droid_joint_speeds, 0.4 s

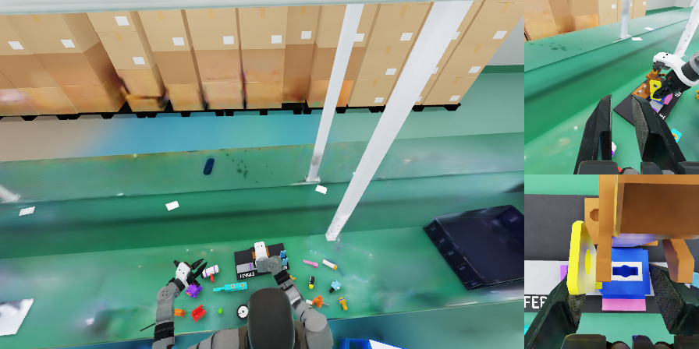R joints -55 9 7 27 57 68 -62, 340 16 51, 45 5 -89, 13 -99 1, 53. L joints 16 73 27 -2 -64 9 -52, 283 254 234, 74 -63 -23, -65 -76 0, 17. Camera -47 25 1129, 66 -4 -75, -7 -100 -1

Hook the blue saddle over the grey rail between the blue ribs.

[0.10, 0.03, 0.01, -0.09, 0.00, 0.02, -0.05, 0.85, 0.00, 0.00, 0.00, 0.00, 0.00, 0.00, 0.00, 0.80]
